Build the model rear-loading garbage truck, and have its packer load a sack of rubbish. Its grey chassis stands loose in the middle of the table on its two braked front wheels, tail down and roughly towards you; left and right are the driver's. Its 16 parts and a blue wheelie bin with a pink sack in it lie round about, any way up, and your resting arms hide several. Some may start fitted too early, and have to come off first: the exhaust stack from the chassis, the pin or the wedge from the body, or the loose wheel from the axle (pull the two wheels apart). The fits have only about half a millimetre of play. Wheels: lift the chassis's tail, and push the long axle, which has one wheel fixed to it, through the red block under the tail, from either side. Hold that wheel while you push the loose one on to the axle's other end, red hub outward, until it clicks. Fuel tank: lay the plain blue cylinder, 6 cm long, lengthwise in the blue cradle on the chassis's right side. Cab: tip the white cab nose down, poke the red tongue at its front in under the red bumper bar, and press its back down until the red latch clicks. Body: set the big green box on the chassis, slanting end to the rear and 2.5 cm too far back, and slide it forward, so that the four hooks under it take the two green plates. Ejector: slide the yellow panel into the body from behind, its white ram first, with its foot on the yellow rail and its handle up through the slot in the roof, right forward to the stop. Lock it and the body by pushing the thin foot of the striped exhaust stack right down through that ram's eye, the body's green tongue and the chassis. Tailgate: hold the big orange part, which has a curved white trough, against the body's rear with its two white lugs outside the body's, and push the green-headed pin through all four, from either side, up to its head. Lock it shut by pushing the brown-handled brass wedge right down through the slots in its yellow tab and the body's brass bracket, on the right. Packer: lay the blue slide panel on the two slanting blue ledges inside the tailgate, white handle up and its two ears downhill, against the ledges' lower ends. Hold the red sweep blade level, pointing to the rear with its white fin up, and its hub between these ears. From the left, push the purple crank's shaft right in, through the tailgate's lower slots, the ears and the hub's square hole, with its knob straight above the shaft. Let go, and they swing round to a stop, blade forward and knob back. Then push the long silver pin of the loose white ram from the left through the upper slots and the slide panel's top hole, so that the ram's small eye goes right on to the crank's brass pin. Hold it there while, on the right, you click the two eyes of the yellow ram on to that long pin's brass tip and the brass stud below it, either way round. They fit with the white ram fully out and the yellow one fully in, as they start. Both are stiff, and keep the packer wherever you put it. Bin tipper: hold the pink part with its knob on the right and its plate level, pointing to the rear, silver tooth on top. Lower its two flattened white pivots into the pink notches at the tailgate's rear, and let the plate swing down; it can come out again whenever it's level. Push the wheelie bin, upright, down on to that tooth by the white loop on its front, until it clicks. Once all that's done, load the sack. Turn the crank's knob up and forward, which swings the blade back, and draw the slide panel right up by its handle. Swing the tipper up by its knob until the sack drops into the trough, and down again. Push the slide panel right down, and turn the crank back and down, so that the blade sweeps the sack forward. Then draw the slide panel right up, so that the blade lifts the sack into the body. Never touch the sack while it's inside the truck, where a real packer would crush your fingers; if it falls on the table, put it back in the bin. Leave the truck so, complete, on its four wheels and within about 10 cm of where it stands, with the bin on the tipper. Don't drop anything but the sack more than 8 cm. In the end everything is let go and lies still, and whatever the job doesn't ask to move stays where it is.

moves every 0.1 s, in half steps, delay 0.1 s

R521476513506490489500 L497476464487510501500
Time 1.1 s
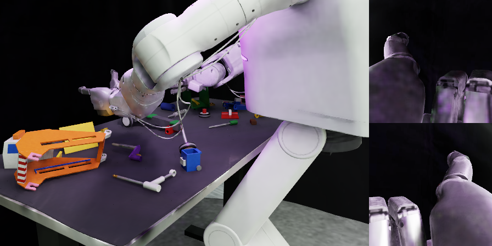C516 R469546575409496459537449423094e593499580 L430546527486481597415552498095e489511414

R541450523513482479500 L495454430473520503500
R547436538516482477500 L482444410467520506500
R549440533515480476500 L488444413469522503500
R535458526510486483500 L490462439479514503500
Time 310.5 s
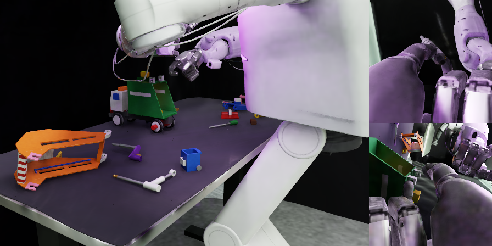C516 R494539555486533407578445469025e601500582 L500504531592488537473548583016e482496412

R502512523523486488500 L512500523501510528490
R502508519518490492500 L511498519503506521490
R500508520518490492500 L507498516503506521490
R502512523523486488500 L506498519501508528490
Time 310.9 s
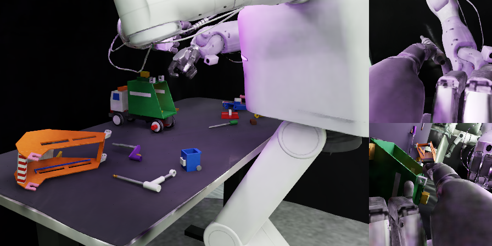C516 R494542560497547412576444468025e597498582 L502504535595505532470542585016e481494417

R499506518517490490500 L507496516502508523490
R499502507507496497500 L504498518502508525490
L501500522501510532490
Re498486505 L499498522503512536490
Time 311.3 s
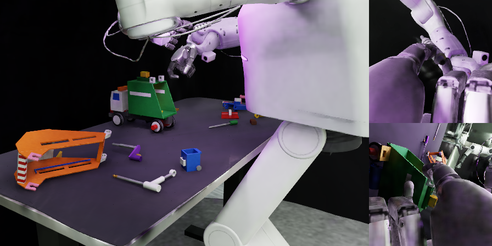C516 R494543561503554416576444467025e593496582 L502504539593525525467534588016e479491423

Re498484505 L496498521503512536490
R500498504 L489496520503512536490
L487496519503512536490
L483498516502512534490
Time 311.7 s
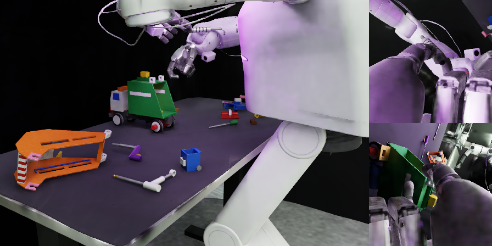C516 R494543561503554416576444467025e593495582 L500504543585550518467523591016e478486430

L478498514504512533490
L485498511503508521490
L486498508501506517490
Re497486503 L477500508502508523490
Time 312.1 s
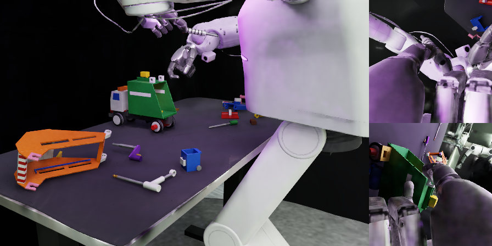C516 R494543562504554416576444467025e593494582 L496504545575565513470516594016e478481435

Re497486503 L476498506502508523490
L476498506503508521490
L474498505503508521490e502468514
L474498505503508521490e502466514
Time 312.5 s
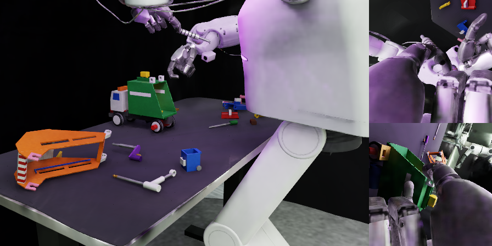C516 R494543562503554416576444467025e593493583 L490504546564576510473510596016e479476438

L480498504502506514490
L482498504502506514490
L476498504502506519490
L474498505503506521490
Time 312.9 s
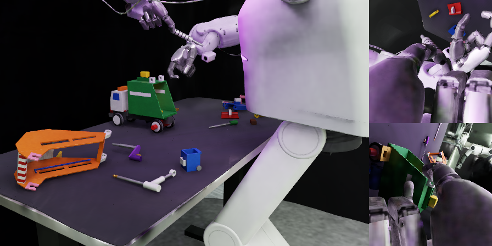C516 R494543562504554416576444467025e593492583 L485503547554584508477506597016e479472441

L478500505501506517490
Re497486503 L478498505501506517490
Re497486503 L476498504502506519490
L473498503502508519490
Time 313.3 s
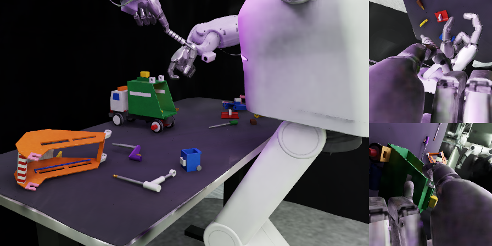C516 R494543561503554416576444467025e593491583 L480503548542590507481502598016e480468443

L477500503503506516490
L478500505503506516490
L474500505502508519490
L474498505500508520490
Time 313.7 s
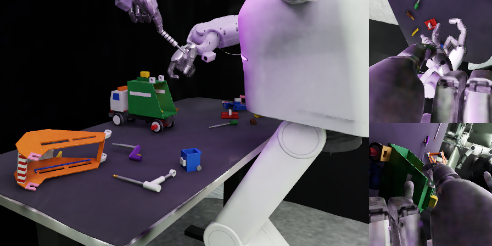C516 R494543562504554416576444467025e593491583 L474504548530595506486498599016e481465445

L479498503501506517490
L478498505503506516490
L476500504502506519490
L477498503501506517490
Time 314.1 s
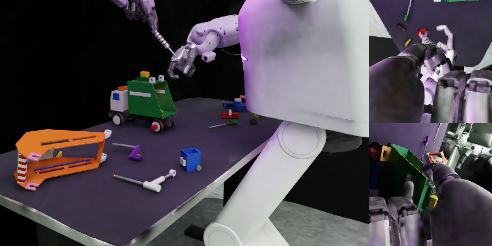C516 R494543562504554416576444467025e593491583 L469504549517598506490496599016e482460447

L480498504502506514490
Re496488502 L486496504500506511490e515462509
Re496488502 L488498503500506509490e513468510
L484498503500506511490
